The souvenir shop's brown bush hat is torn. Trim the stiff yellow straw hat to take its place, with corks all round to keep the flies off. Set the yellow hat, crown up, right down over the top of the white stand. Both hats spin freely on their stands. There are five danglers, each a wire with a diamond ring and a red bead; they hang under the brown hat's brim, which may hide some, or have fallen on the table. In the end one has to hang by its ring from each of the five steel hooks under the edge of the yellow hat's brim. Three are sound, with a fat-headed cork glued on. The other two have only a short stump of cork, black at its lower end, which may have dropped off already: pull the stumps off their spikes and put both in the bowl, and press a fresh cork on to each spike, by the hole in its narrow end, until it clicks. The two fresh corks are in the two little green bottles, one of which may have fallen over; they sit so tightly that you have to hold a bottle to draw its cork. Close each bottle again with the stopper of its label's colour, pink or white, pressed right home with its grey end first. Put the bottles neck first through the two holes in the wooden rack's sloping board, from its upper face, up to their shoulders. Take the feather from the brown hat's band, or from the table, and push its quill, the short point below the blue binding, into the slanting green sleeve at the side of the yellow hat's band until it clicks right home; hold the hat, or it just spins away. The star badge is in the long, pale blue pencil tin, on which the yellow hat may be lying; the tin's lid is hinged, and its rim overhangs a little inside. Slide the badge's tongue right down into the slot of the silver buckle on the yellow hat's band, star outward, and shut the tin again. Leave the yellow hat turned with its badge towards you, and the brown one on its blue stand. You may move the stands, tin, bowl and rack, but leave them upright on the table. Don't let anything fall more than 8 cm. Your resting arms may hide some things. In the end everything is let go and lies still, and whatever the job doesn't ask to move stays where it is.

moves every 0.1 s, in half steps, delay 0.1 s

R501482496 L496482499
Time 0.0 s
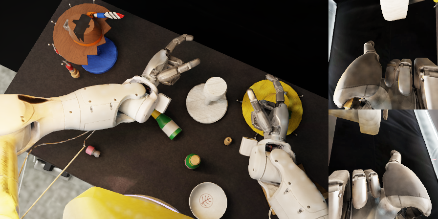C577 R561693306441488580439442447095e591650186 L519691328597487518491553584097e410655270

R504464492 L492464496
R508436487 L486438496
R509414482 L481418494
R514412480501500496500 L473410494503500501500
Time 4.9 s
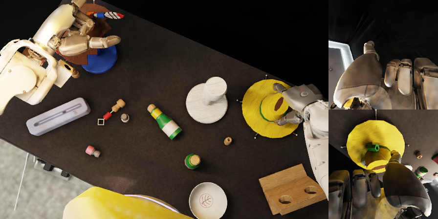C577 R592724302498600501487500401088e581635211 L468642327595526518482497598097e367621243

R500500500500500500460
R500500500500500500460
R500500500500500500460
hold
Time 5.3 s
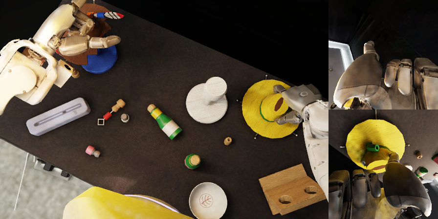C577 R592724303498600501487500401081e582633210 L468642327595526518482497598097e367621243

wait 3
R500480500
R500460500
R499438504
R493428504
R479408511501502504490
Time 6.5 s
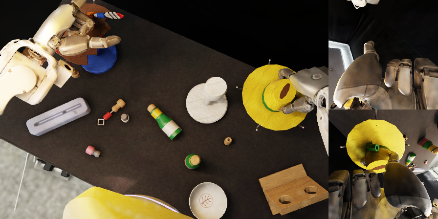C577 R584692305494600500486499401081e586615205 L468642327595526518482497598097e367621243

R451384517499502504490
R434416512
R420442508
R399478502501502496490
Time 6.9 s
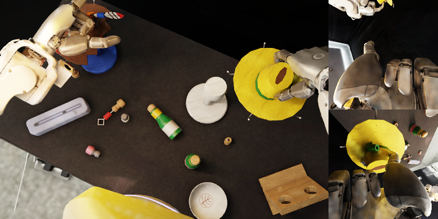C577 R571671308491600500485498401081e584605205 L468642327595526518482497598097e367621243

R386504499499502492490
R380516494497500492490
R382514496500502494490
R422502495503510495490
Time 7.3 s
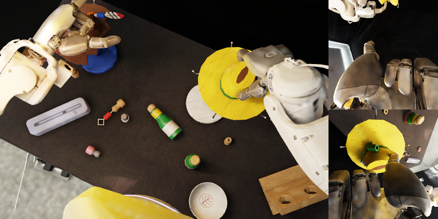C577 R547672307496600499483498401081e579602209 L468642327595526518482497598097e367621243

R460488495503516497490
R485506499504510499490
R496530499
R500522500
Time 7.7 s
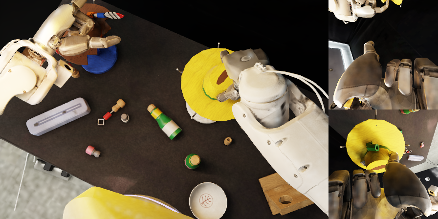C577 R538673306498600501476501403081e577602211 L468642327595526518482497598097e367621243

R501504502
hold
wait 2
R499510503
R497524503
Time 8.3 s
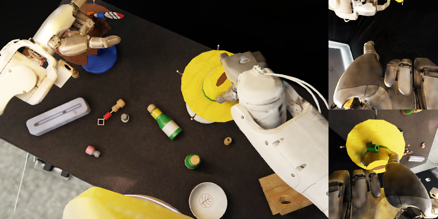C577 R539676306498600501476501403081e577603212 L468642327595526518482497598097e367621243

R496532501
R499532503
R501532502
R500534500
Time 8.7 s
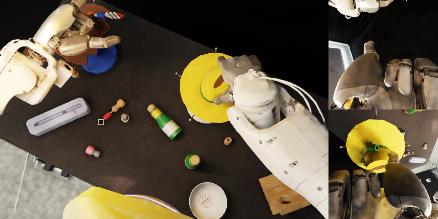C577 R538683307498600501476501403081e576606214 L468642327595526518482497598097e367621243

R500526500
R500520500e494498506
R500514500e491494505
R500510500
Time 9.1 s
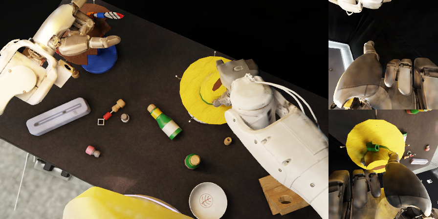C577 R538688307498600501476501403081e576607215 L468642327595526518482497598097e367621243

R500506500
hold
hold
hold
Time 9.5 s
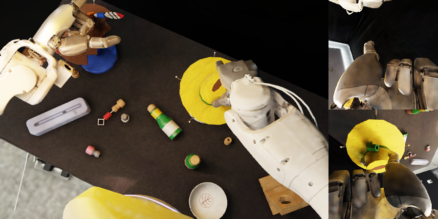C577 R538689307498600501476501403081e575607215 L468642327595526518482497598097e367621243

R498500501500498500517
R498500501500498500517
R500500500500500500516
hold
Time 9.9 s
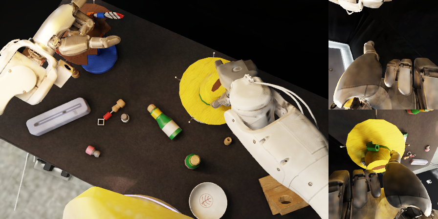C577 R538688307498600502477501403092e575607215 L468642327595526518482497598097e367621243

hold
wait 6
R500482500
R500462500
R514448487508496506496
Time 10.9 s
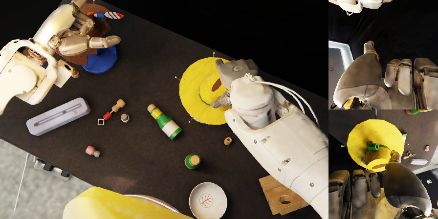C577 R538686307498600501476501403093e576606214 L468642327595526518482497598097e367621243

R527442474514494510500
R558476453516494509487
R581510433513492508488
R589544432497498497488
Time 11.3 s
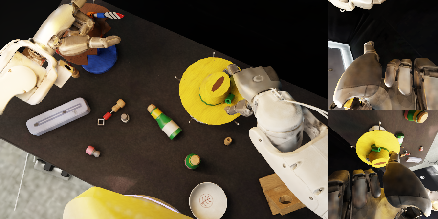C577 R549680296491599511482509402078e586603201 L468642327595526518482497598097e367621243

R586564441484502484493
R581572441482502483490
R579572441482502483492
R551578451487502494490
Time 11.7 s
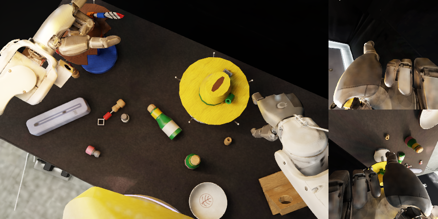C577 R567695283503600498481499402062e591607193 L468642327595526518482497598097e367621243

R523580461493502504494
R483586468501502516492
R454590476508502529495
R442584484511502532494
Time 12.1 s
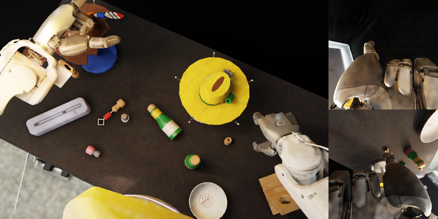C577 R567711277494600498480497402051e593614192 L468642327595526518482497598097e367621243

R437576488511502532500
R453552491508500523500
R468534494505500515500
R485516499503500508500
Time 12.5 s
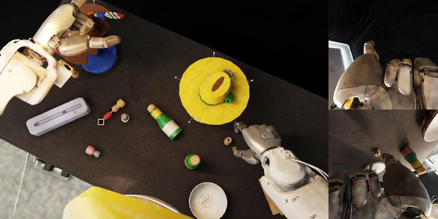C577 R556725275475597505479500402045e594625193 L468642327595526518482497598097e367621243

R496504499
hold
hold
R496512501
R494526500
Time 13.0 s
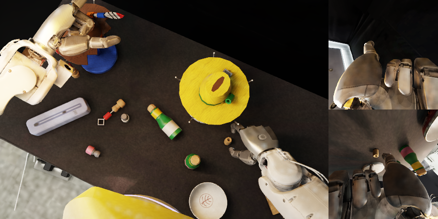C577 R555726275473596506479500402045e593627194 L468642327595526518482497598097e367621243

R492532501
R490534501
R490530501
R492524503
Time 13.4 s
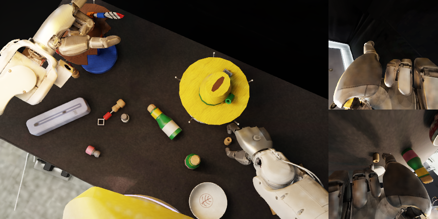C577 R553733275472596505479499402045e591631197 L468642327595526518482497598097e367621243

R496512501500500500460
R500504500500500500460
R500500500502500499483
R500500500502500499483
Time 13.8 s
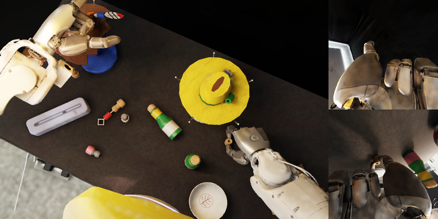C577 R552735275472596506479500402020e591632198 L468642327595526518482497598097e367621243

R502500499500500500483
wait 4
R500482500
R502464499
R502450487501500502490
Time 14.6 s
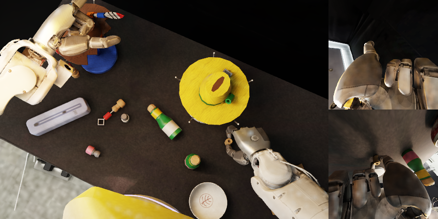C577 R552733275472596506480500402020e592631196 L468642327595526518482497598097e367621243

R499444471
R488452432500496506490
R474462399502494512490
R468466388503494514490
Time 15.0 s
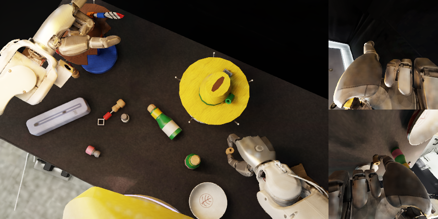C577 R549722264468595505482499402020e596624185 L468642327595526518482497598097e367621243

R470466388502496512490
R471466389502496512490
R473470395502494512490
R477494425501496510490
